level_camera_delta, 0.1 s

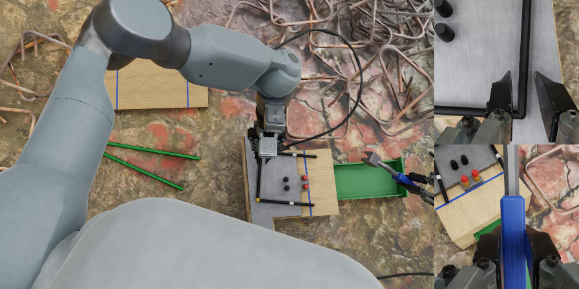R 414 907 89, -59 74 31, 46 0 89, 16. L 117 1054 153, -2 86 -50, -100 0 5, 19. Camera 1174, 0 98 18, 100 0 0

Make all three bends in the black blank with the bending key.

R500500500500500500484 L497478497499480497507
